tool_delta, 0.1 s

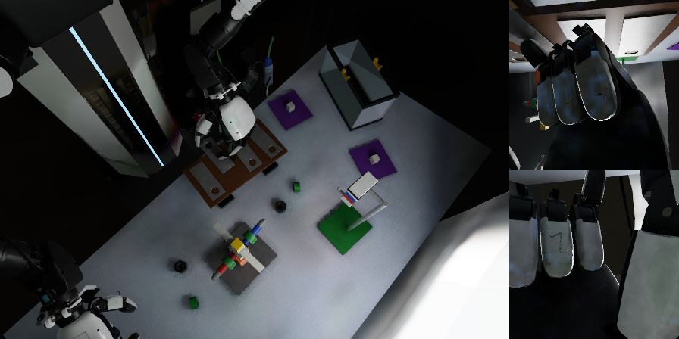R -269 783 -59, 75 63 19, -24 0 97, 41, tips 39 101 69, 40 35 74, 23 74 8, 39 72 -5, 53 72 -17. L -111 750 348, -55 48 -69, 83 39 -40, 43, tips 29 -106 73, 30 -38 76, 19 -74 9, 32 -73 -5, 47 -73 -20. Camera 857, 0 93 36, 100 0 0

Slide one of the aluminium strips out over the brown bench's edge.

R500500500500500500506t500499500i500501500 L519485500504505494505t500501500i500500500
